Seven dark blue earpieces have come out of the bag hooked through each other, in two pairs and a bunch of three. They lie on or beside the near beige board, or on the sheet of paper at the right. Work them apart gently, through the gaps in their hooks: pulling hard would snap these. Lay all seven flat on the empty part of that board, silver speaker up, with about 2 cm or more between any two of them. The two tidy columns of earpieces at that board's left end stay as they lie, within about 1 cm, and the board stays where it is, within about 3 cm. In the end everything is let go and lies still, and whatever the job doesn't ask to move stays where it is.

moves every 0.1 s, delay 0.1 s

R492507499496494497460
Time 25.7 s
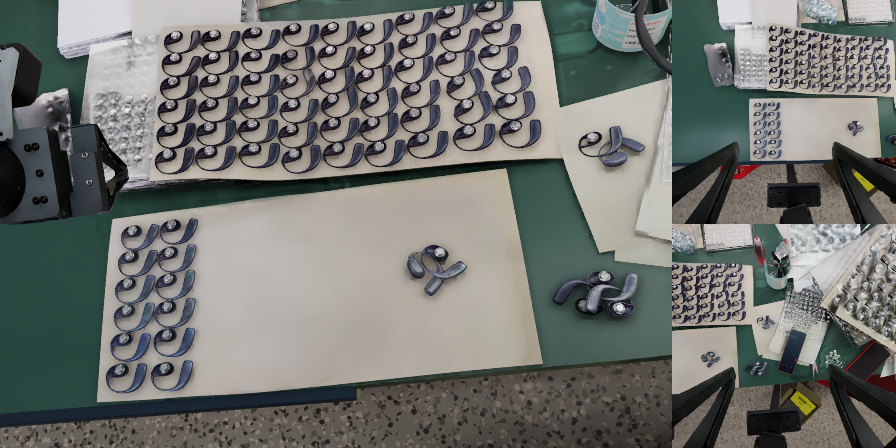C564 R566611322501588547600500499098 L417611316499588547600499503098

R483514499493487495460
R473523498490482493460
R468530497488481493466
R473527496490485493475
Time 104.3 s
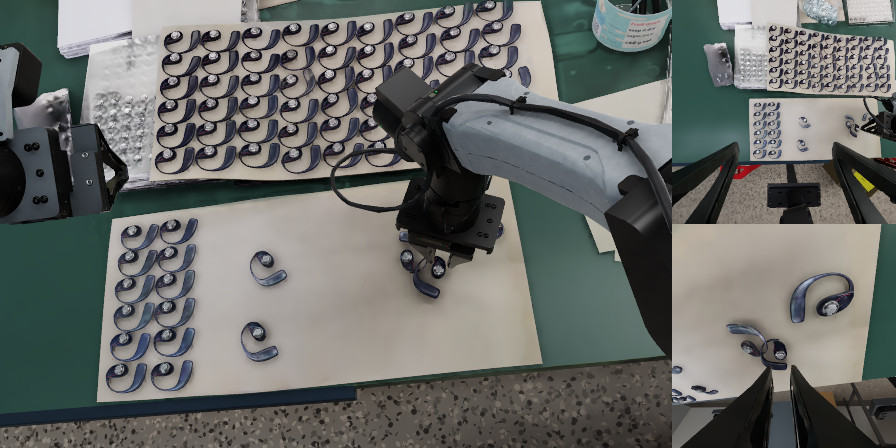C564 R495676313485597482594509466021 L417611316499588547600499503098

R502486507506500501500
R502486507506500501500
R502487506505500500500
R502492505504500500500
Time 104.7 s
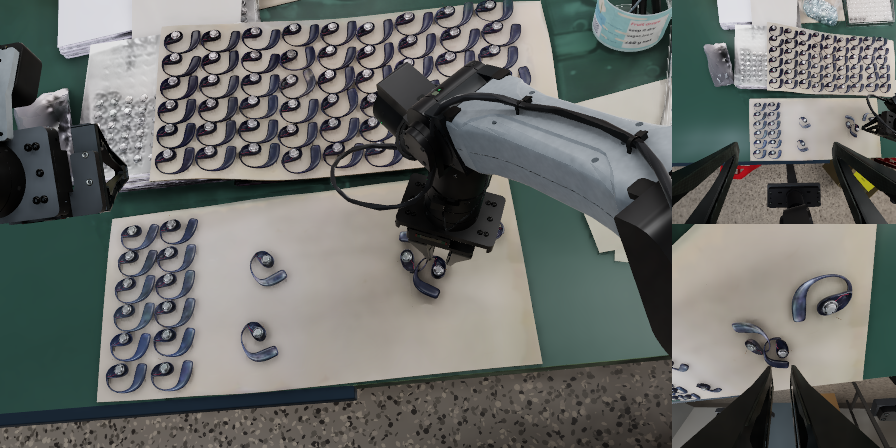C564 R495673314483597485593511466021 L417611316499588547600499503098

R502497503
R501499502
hold
hold
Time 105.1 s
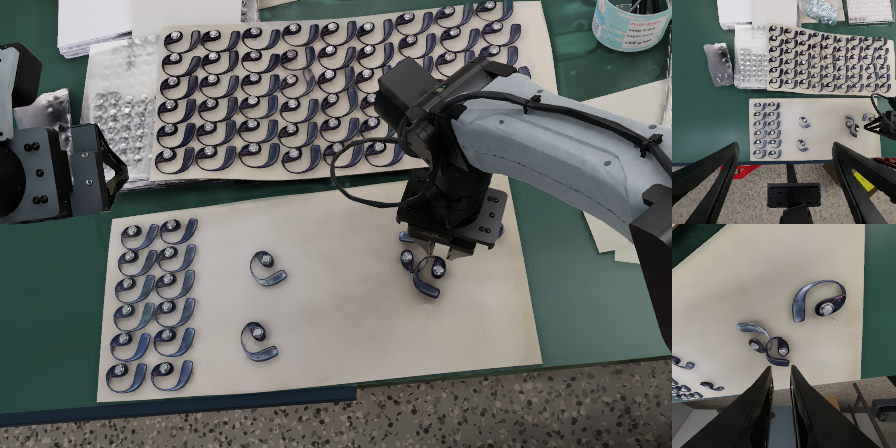C564 R495672315483598486593511466021 L417611316499588547600499503098

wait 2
R498505499501497501500
R497509497502495502500
R496513496503494503500
R498511496502494502500
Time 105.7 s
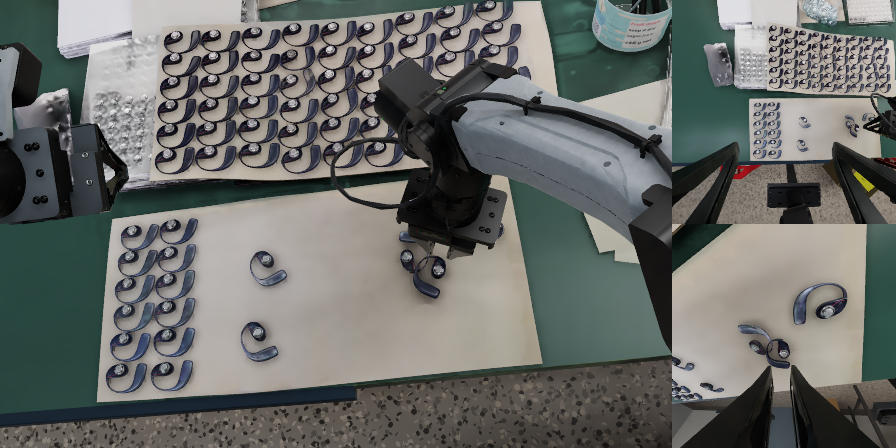C564 R495674315483598487594512467021 L417611316499588547600499503098

R496509497503494502500
R494508497503494503500
R495510495503493503500
R495511494503493503500
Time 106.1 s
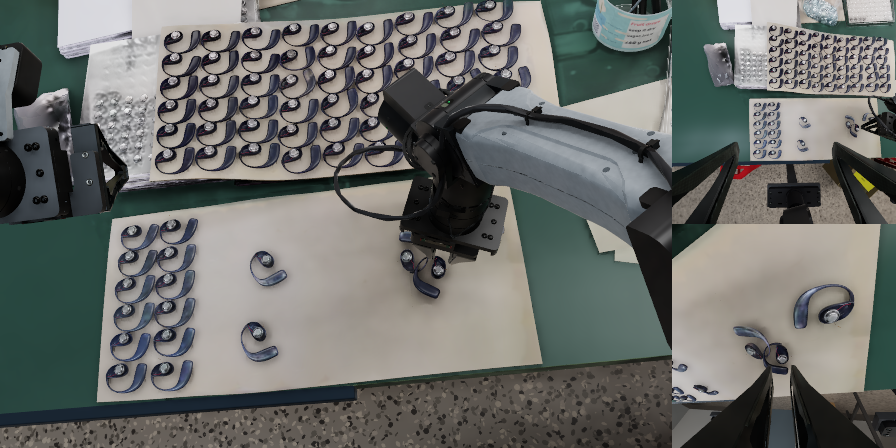C564 R495676314482598489594514470021 L417611316499588547600499503098

R494511495503492503500
R494508496502493502500
R494505497502495502500
R496504497501496501500
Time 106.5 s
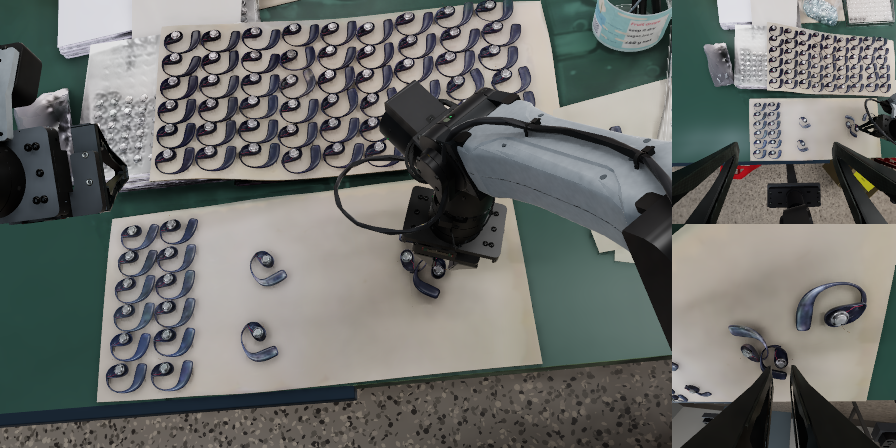C564 R495678314481598490595516474021 L417611316499588547600499503098

R497504496500497501500
R498504495500497501500
R498504495500497501500
R498503496
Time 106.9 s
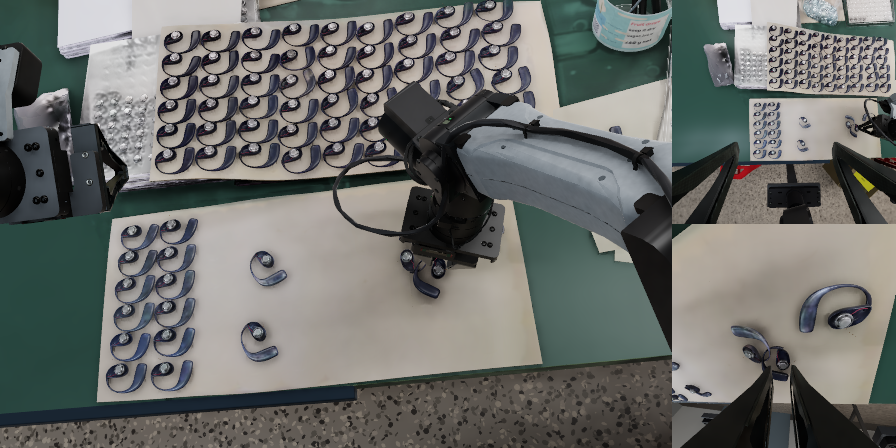C564 R495679313481598491595517475021 L417611316499588547600499503098

R498500498
hold
hold
hold
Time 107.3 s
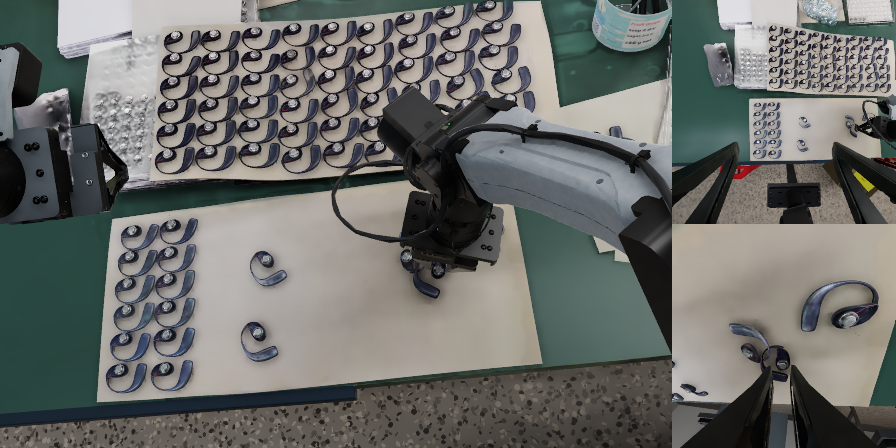C564 R494679313480598491596517477021 L417611316499588547600499503098

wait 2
R501501501500501499500
R503501502500502498500
R503503502504502495500
R503505502508502493500
R502506501511502491500
R502505503512503490500
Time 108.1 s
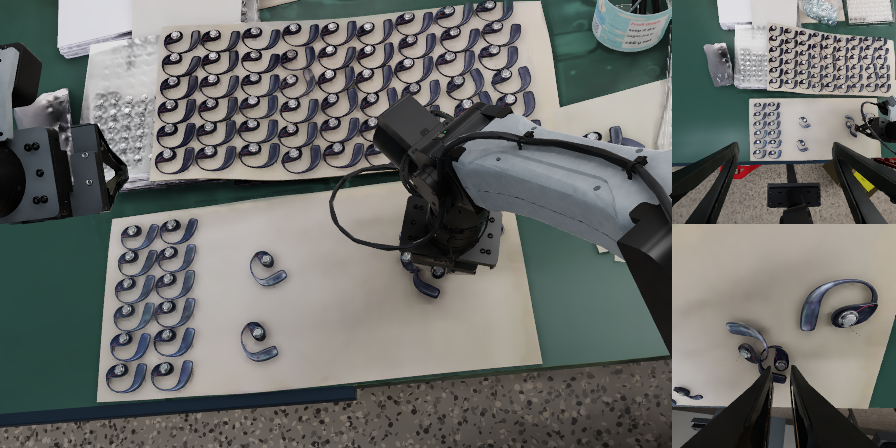C564 R494680312484598494597515479021 L417611316499588547600499503098

R502506506509504492500
R503507506506504495500
R505509504502504496500
R504511502500503497500
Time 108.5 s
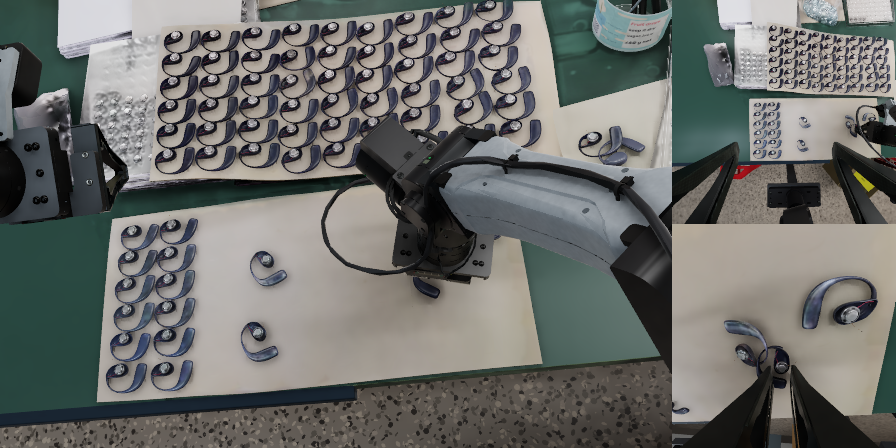C564 R494682312490599501598510480021 L417611316499588547600499503098

R502512501499503497500
R502512500498503497500
R503514499498503496500
R504516499498502496500
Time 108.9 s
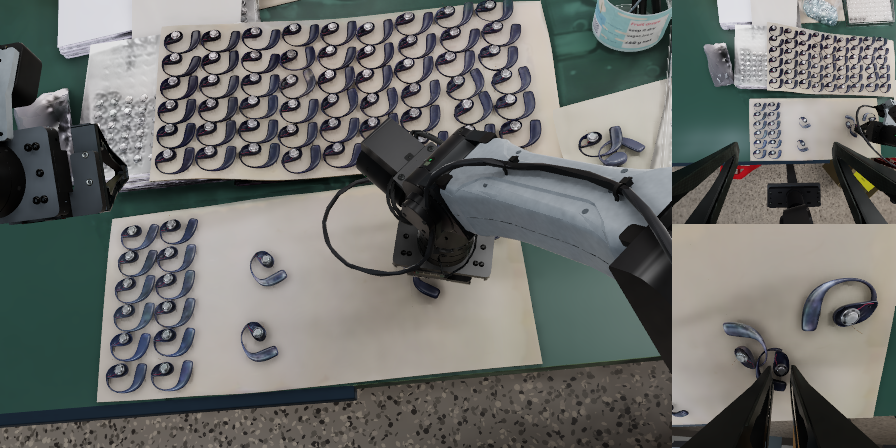C564 R494682312489599502597511480021 L417611316499588547600499503098

R504517498498502496500
R504517499498502496500
R502512499498502498500
R500508500499501499500
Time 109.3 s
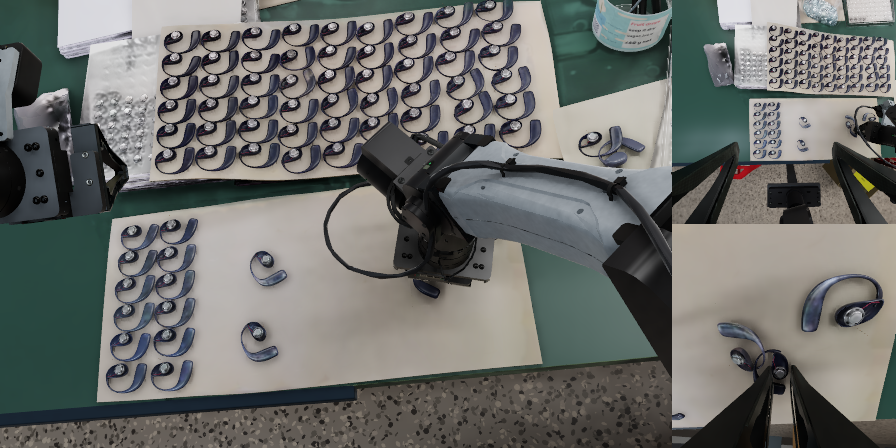C564 R494683312490599502597510480021 L417611316499588547600499503098

R499505500499501500500
R499502499499500501500
R499502499
R499502499
